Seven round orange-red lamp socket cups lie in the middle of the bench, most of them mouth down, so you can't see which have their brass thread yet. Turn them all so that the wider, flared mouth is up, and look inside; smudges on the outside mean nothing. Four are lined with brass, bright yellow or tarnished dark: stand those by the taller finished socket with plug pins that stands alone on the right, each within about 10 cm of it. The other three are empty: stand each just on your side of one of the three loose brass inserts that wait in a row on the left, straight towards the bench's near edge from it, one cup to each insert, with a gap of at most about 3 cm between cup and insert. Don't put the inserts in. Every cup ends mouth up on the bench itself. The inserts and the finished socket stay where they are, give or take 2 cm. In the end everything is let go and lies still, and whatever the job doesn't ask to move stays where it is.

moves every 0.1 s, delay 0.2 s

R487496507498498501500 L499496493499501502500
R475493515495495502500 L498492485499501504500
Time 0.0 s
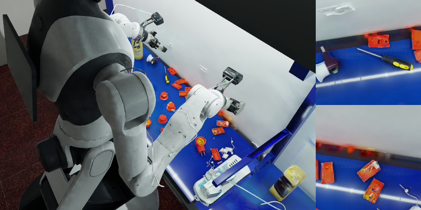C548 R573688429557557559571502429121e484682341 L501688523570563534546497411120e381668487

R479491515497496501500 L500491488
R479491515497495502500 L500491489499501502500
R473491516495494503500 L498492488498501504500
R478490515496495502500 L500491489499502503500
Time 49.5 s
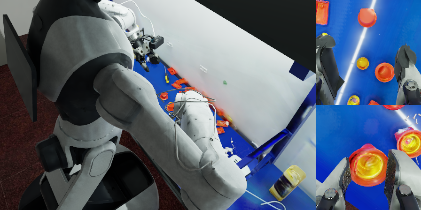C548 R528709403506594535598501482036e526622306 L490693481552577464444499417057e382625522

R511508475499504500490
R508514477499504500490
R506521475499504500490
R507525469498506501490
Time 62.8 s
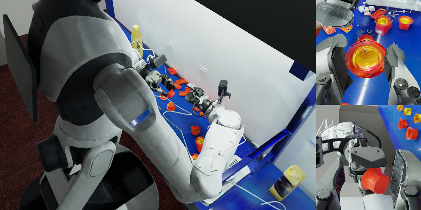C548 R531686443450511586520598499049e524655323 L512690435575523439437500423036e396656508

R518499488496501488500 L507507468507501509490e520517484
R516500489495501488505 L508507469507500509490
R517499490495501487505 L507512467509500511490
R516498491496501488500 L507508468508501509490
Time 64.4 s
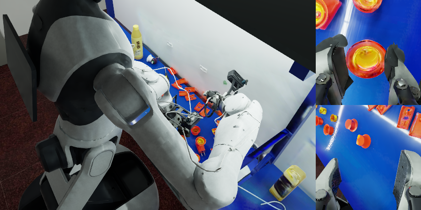C548 R550687430477558578576561477058e527637312 L524714392543583465437499423036e443668472

R509497495494501482500 L502523495511500512490
R508498495493501482500 L500520500507500507490
R507498496493501482500 L500515499502500502490
R505498497494500482500 L499512501
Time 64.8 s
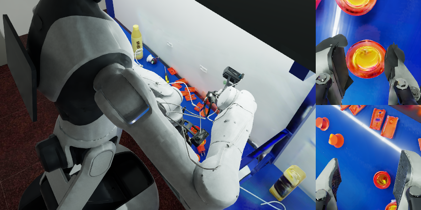C548 R555686428498570571589534470058e527633309 L525725387526594478437500423036e453663459

R505499497494500482500 L498510500e503498501
R504499497494500484500 L499507500500501501515e504496502
R503499497495500486500 L501504503501501500516
R501500498497500493500 L501494501501500500515
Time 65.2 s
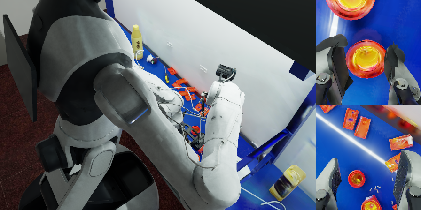C548 R558686426517574565594508467058e527631309 L524729387525594478437499423038e454662458

L500486500500500500506
L500477499500500500507
L500475501500500500505
L501478502e510490511
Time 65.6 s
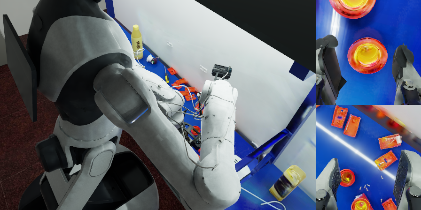C548 R558686426521575563595501467058e527631309 L524726387525594479436499423053e455661459

L501485502e510490511
L502489504
L500490503
L500491502
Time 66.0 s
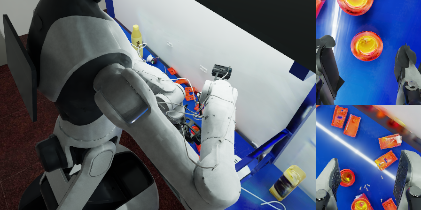C548 R558686426521575563595501467058e527631309 L525718387525594478436499423057e458658462

L500492502e508491508
L500493502e509489509
L502493503
L501494502
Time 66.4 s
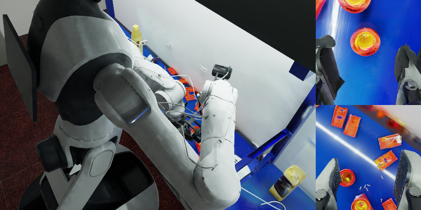C548 R558686426521575563594501467058e527631309 L524714387525594478436499423057e460656463

L499495502
L499497501e505493505
Le505493505
L501500504
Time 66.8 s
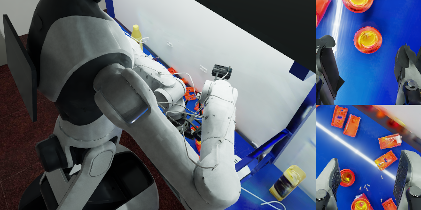C548 R558686426521575563594501467058e527631309 L524712387525594478436498423057e461654465

L500501503
hold
hold
hold
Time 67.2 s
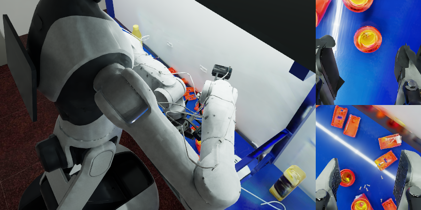C548 R558686426521575563594501467058e527631309 L525712387525594478436499423057e462653466

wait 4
L492497512500499499500
L483494523499499498500
L485496520
L485495520e495495529
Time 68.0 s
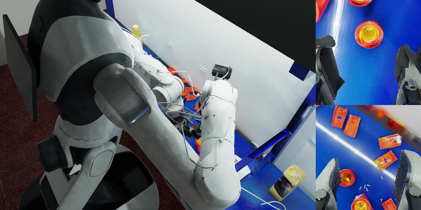C548 R558686426521575563594501467058e527631309 L521711392527594478437500422057e461653471

L482493525499500499500e493492536
L483493533499500497500
L487495521
L488495521
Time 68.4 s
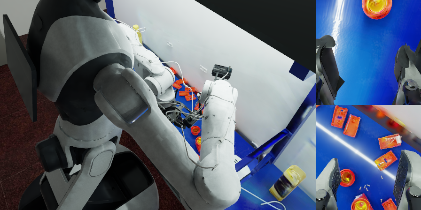C548 R558686426521575563594501467058e527631309 L515708402528593477437499422057e457652483

L486493526499500499500e488489531
L483493534499499498500e484487537
L489494523
L489495522
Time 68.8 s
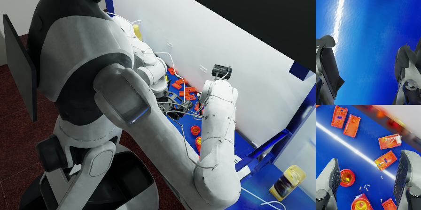C548 R558686426521575563594501467058e527631309 L510707410529592475438499422057e451651493

L488493527499500499500
L487493535499499498500
L491494522
R492504506 L491494522499500499500e482488521
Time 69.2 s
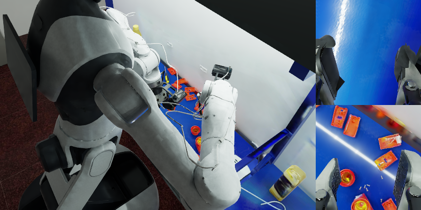C548 R558686426521575563594501467058e527631309 L504704421531592475438500421057e444647504

R485508511498499500500 L490493528498500498500e476485525
R477510514498498501500 L489494537
R485505510 L492495524
R481508512498498501500 L494494522499500498500
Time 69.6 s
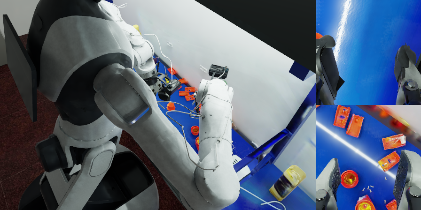C548 R555688428522575562594500467058e528635311 L500702431533591474439500421057e434643513

R476513516497498501500 L493493526
R468514522498497502500 L492494533499499499500
R479509513 L496496521
R479509513498497501500 L496496521500499498500
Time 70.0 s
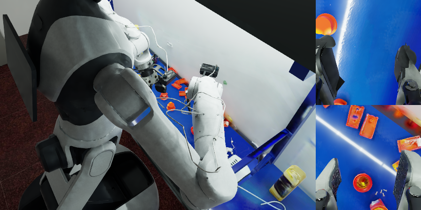C548 R546693435520578560595500469058e529643317 L496700443535590472439499421057e423638520

R476513516497498500500 L495494524499500498500
R473514518498497501500 L495495527
R473514517497497502500 L496495527499499498500e470492506
R474516517496498501500 L495494529498499497500e467491505
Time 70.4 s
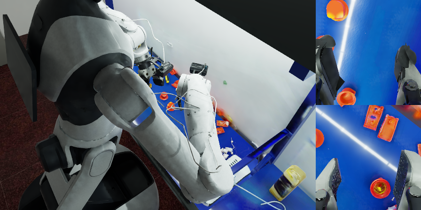C548 R538697440518579559596499471058e529649323 L494698451536589472439500421057e414634523

R480510513498498501500 L496497520
R482511512497497502500e496515517 L497498519499499499500
R482513513496497501500e496517522 L497496520498500498500
R477515514496497502500 L497497526499498498500
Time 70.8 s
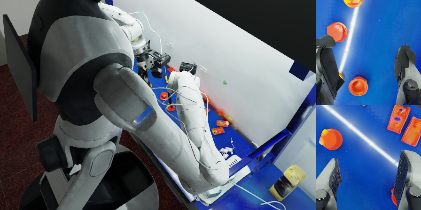C548 R529702446516582555597499475058e529656333 L492696460540587470439500420057e402630525

R478515512495497502500 L497497523498498498500
R483513511495497501500 L498498520498499498500
R485512511496497501500 L498498520499499498500
R487511509496497501500 L498498517498499498500
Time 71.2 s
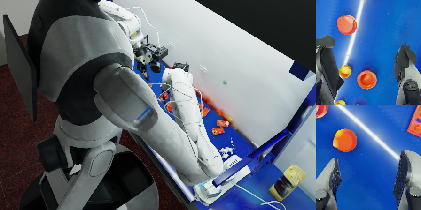C548 R521708451512585551598499479058e528661341 L491694469543584468441500419057e395626525

R488510507496497501500 L499499515498499498500
R490509506496497501500e506497515 L499500513498499498500
R491510505495496501500e508496515 L499499512499499497500
R494508505495496501500 L499499512499499497500
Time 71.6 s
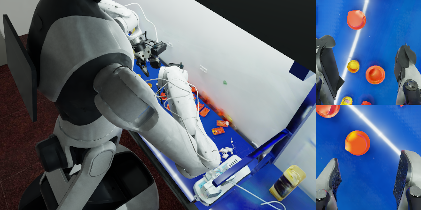C548 R516712453509588547598499482058e528663347 L491693474546582466441499419057e390623525

R494508504495497501500 L499500510498499498500
R496505502498498501500 L499501506
R496505501498498501500 L499500505499499499500
R497506501496498501500e508492509 L499499505
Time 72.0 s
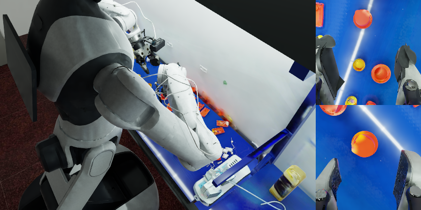C548 R514715455506591542599499486058e530662353 L491693478549580465443500418057e387621524

R497505500497498501500e510490509 L499501505499500499500
R500503501497498500500 L499501505499500499500
R499505500496498500500 L499500506499499499500
R498506501496497501500 L499500504
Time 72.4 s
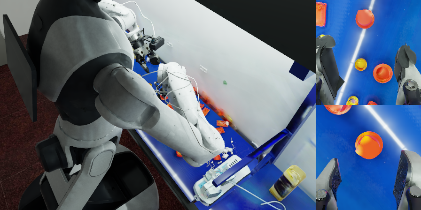C548 R513717456504592538599500489058e532661356 L491693480551578464443500418057e385620524

R498506500496497501500 L499501502
R499504499e506493505
Re506493502
hold
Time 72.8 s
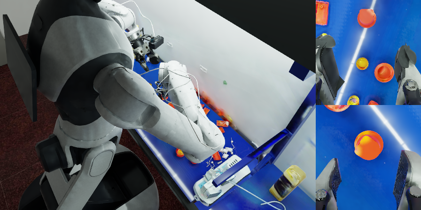C548 R512719456502594534600501492058e532660358 L490692481552577464444500417057e384620524

R501500498
hold
hold
hold
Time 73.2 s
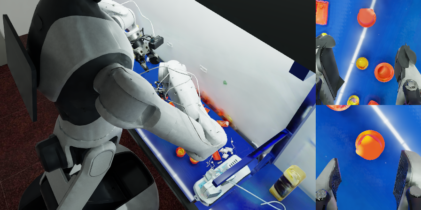C548 R512719456503594534600500492058e533659359 L490693481552578464444499417057e384620524

hold
R500512501
R500524502
R499529500
R498525500
R498519500500500501495 L502494494497501496500
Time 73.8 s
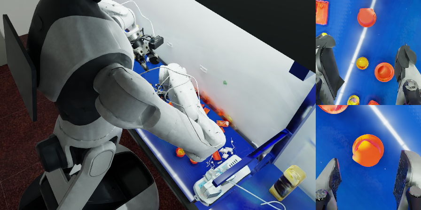C548 R513726456503594534600500492058e532660359 L490693481552578464444500417057e384620524

R497514500500500501495 L504488489495501493500
R498508500500500500460 L503488487494501492500
R498504500500499500460 L503489486493501491500
R498494500500499500472 L503491487492501491500
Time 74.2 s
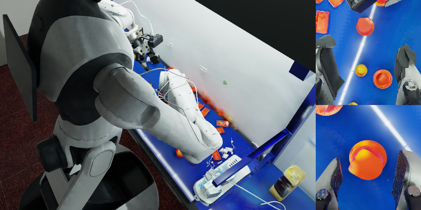C548 R512731456502594534600500492043e531662359 L492689478558571459443500418057e382619523

R499487500500500500486 L503492487492501491500
R500476500502502506486 L503494490492501491500
R502469500505503511486 L503495490492501491500
R506464499507504514490 L503496491492500492500
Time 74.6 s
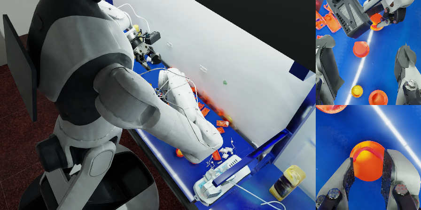C548 R511728456500594534600502492029e531661358 L494685473566558452441500419057e381619522

R506464498508505517490 L503497491492501491500
R508466497508506518490 L504498491492501491500
R509469496508506517490 L504499491492501491500
R508472496508506517490 L504499492492501491500
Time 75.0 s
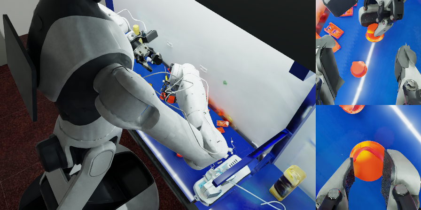C548 R512712456479587544595529487029e533658349 L496682470573541445440499420057e381622522

R506475496508506517490 L504500493492501491500
R506478496508506517490 L504500493492501491500
R506480496507506518490 L504500493492501491500
R506482497507506518490 L504501494492501491500
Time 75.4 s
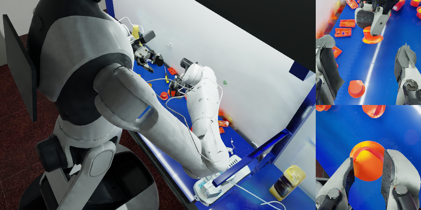C548 R514701454462574555583553486029e531657341 L497681467577523440439499421057e383626522

R505484498507506517490 L504502495492501491500
R503486499507506518490 L504502495492501491500
R502487500508505518490 L504502495492501491500
R501489501507505518490 L504502496492500491500
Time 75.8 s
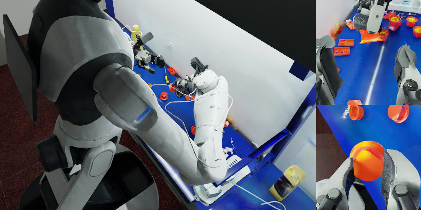C548 R514694454451559564568572486029e529658336 L499680466578508438437500422057e386632521

R499490501507506518490 L503502496492500491500e509523492
R497491503507506518490 L503503496493501492500e508522491
R496493504507505518490 L504502497493501493500
R496495505508505518490 L503501498496500496500
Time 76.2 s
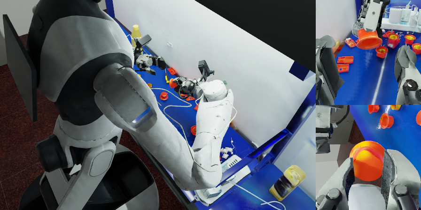C548 R514688455442535574543590491029e525661333 L500680464577488437436500423057e390639519

R496497505508506518490 L501501498
R495498504507506519490
R495498504507505519490
R496499504507505518490
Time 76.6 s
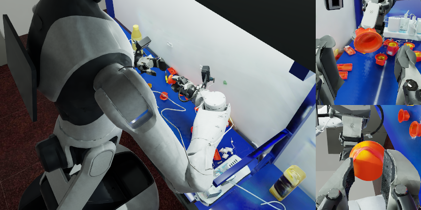C548 R512685457442511580518598499028e519666333 L500681464576484437436500423057e391643517

R496500504507505518490e477517506
R496500503507505517490e477516506
R497500503506505515490
R498501501503502508490
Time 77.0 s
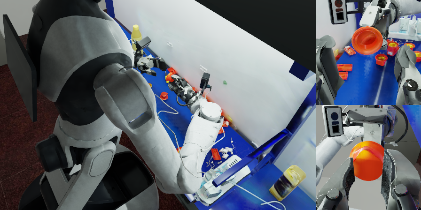C548 R511683458447489584493599509028e513671335 L501681464576484437436500423057e391643517

R499501500501500503490
hold
hold
hold
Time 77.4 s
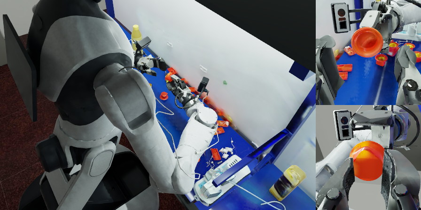C548 R510684459450484585486598511028e509673336 L501680464576484437436500423057e392643517

hold
L509501493
L518502486
L520502485
L518502488
L514503492
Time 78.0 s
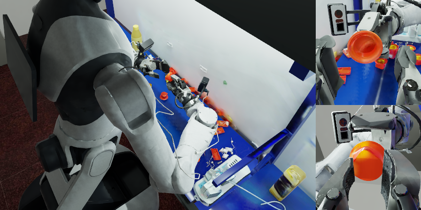C548 R510684459450483585486598511028e509673336 L506681459576483437436500423057e395646516

L510502494
L506501498501500500465
L503500501501500500465
L501501502501500500477
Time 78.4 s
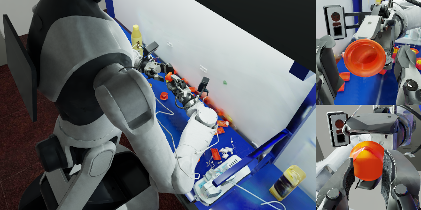C548 R510684459450483585486598511028e509673336 L509682456576483437436500423051e398649515

L500501501500500500488
L500501501500500500488
L500501501500500501488
R500500500500501500517
R501500499500501500517
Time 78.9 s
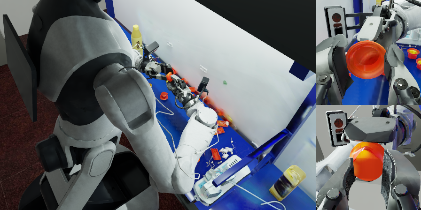C548 R510684459450483585486598511028e509673336 L510682456576483437436500423035e399649515

R505501495500500500519 L497500503
R510503491500499499509 L494500506
R513509490498499495505 L485502516502498504490
R515512492496498491500 L477504523503496507490
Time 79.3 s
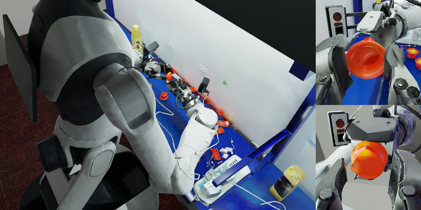C548 R512684457450483585485598511049e510673335 L509681457576484437436500423035e397647516

R511509494497498492500 L481504519502497506490
R504510502497498492500 L482506518502497506490
R497514508496497491500 L478509522502497507490
R496515511496497490500 L474511527503496509490
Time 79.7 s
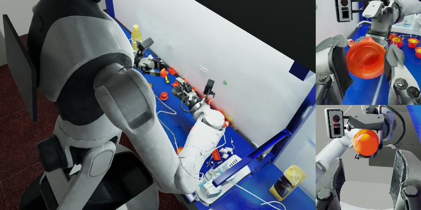C548 R516688455447491585495600508050e513671335 L502683464579491440439497421035e390642518

R497510508497498493500 L482507518502497506490
R496509508497497493500 L482508517502498506490
R494511509496497491500 L478510521502497507490
R494511511496497490500 L474513527503496509490
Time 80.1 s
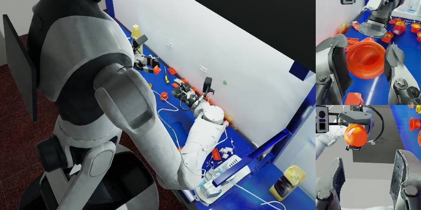C548 R515693458444501583506600503050e515671338 L494686472582500443443494418035e383634519

R495507507497498494500 L482509518502497506490
R495506507497498494500 L482509518502497506490
R494508508496497491500 L478511521502497508490
R493508510497496490500 L474514527503496509490
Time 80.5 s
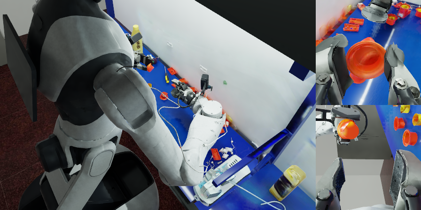C548 R513698462443512581518598498050e517671341 L485689481584510447448491415035e377626519

R495504507498497493500 L482510518502497506490
R495506507497498493500 L482510518502497506490
R495508508496497490500 L478512522502496508490
R493507508496496489500 L476514526503495510490
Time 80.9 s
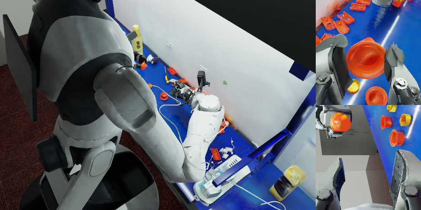C548 R511701465442523578529595494050e518670344 L477693489585519451453489413035e373620518

R494507509495496488500 L476515526504495511490
R493509509495496487500 L475515526504495511490
R494505507497497490500e501501508 L481511518503496508490
R495505506496496489505 L482511517503496509490
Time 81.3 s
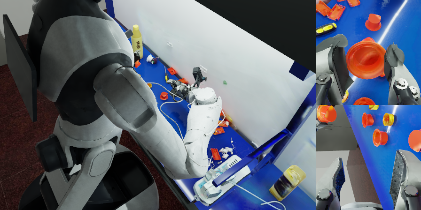C548 R509705468443538573545588490050e520670347 L468699499585534459461487409035e370614517

R495508507494496487505 L480513520503495512490
R494507508494495485505 L479513522504494514490
R493507508494495484500 L481512519505494513490
R494506507494495484500 L485510517505494512490
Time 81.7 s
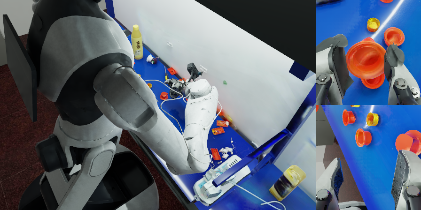C548 R507709470447550568559580486054e522669350 L461704505581546465468485406035e367609516

R494506506494494484500 L487509516504493513490
R495506505493494484500 L489507514505493513490
R496505504493495484500 L490506513505494512490
R496505504494495484500 L491506511504494512490
